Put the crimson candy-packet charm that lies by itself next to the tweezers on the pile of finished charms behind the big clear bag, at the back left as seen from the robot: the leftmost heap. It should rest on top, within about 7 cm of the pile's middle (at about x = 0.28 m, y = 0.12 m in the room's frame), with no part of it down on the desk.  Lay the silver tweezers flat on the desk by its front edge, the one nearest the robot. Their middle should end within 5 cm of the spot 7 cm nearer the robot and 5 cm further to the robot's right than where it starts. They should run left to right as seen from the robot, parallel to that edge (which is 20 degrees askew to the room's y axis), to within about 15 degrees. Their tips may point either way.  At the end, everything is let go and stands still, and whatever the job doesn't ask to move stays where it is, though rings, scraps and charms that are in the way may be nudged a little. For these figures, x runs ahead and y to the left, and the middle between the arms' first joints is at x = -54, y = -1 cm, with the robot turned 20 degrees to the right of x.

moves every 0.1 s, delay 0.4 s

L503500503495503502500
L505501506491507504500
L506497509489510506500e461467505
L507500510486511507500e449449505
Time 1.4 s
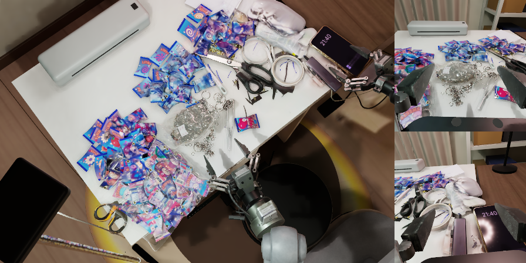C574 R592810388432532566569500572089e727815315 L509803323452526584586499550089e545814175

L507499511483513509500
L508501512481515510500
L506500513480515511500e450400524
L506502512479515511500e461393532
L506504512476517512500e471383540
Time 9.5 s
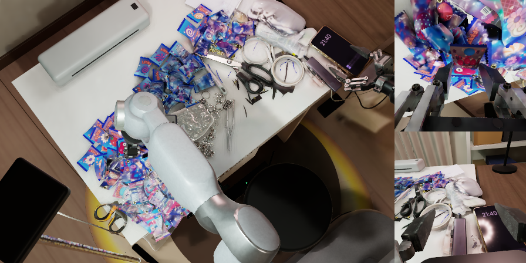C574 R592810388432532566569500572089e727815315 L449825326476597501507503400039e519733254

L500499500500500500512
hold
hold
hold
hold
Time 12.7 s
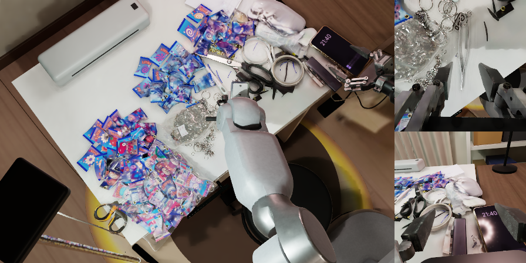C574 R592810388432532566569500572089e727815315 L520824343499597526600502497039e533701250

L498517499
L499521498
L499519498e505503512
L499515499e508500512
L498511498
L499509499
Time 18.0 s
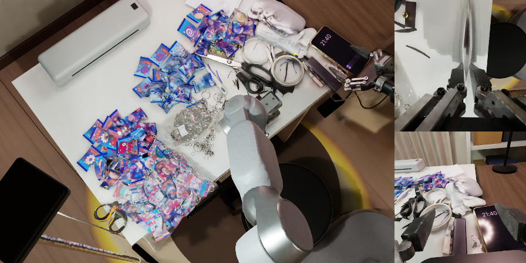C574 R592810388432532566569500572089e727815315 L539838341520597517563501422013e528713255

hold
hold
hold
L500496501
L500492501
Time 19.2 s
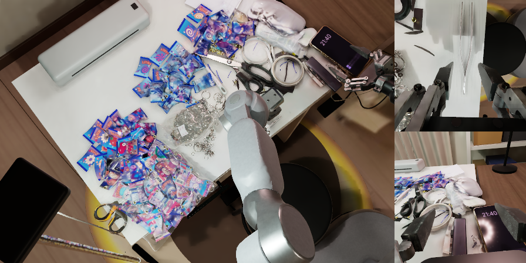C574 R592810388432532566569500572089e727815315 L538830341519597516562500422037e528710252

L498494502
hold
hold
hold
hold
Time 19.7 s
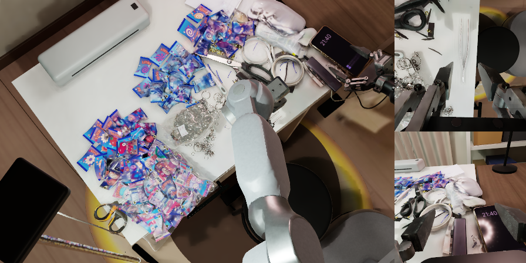C574 R592810388432532566569500572089e727815315 L539815341519597517562501422037e530704247

hold
hold
hold
hold
hold
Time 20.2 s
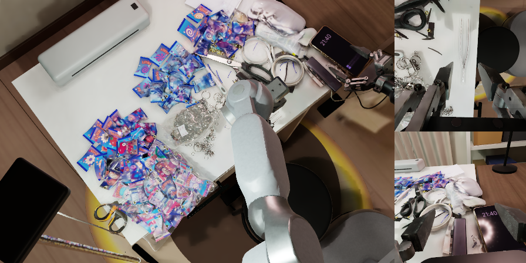C574 R592810388432532566569500572089e727815315 L539815341519597517562501422037e529704247

hold
hold
hold
hold
hold
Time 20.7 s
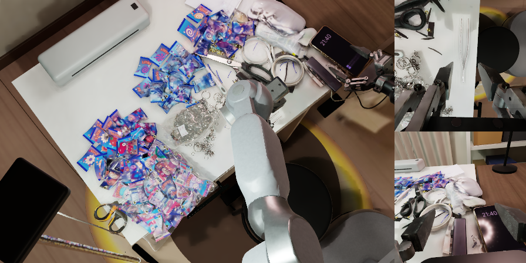C574 R592810388432532566569500572089e727815315 L539815341520597517562501422037e529704247

done
